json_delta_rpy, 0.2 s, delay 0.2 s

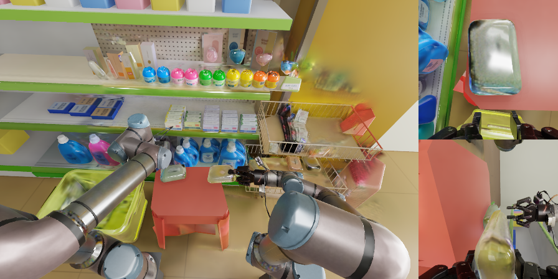R 389 -74 535, 20 95 -23, 5 22 97, 51. L 416 318 536, 0 -1 -100, -99 -13 1, 40. Camera -124 36 1320, 69 1 -72, 3 -100 2

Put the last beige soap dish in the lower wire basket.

{"right": {"position": {"x": -0.4, "y": -0.1, "z": 0.1}, "grip": 0.13}}
